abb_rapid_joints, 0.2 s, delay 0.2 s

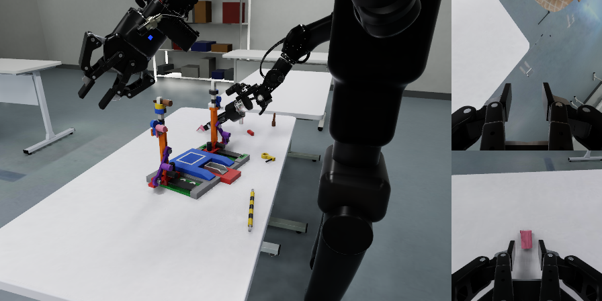R joints 62 -7 -46 42 -34 -28 -8, 565 -243 27, 84 1 -54, 2 -100 0, 34. L joints -138 40 81 -90 -105 25 -1, 452 472 327, 53 39 -75, 39 67 63, 37. Camera 28 912 470, 34 -85 -40, -93 -37 0
T_ROB_R: MoveAbsJ [62.1,-6.9,-45.8,41.6,-34.0,-27.9,-7.6], vmax, fine, tool0;
T_ROB_R: g_MoveTo 33.6;
T_ROB_L: MoveAbsJ [-138.5,39.8,81.5,-89.7,-104.9,25.3,-0.5], vmax, fine, tool0;
T_ROB_L: g_MoveTo 37.5;

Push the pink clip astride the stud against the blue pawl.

T_ROB_R: MoveAbsJ [59.9,-4.8,-45.2,35.5,-33.6,-25.2,-6.0], vmax, fine, tool0;
T_ROB_R: g_MoveTo 33.0;
T_ROB_L: g_MoveTo 37.8;
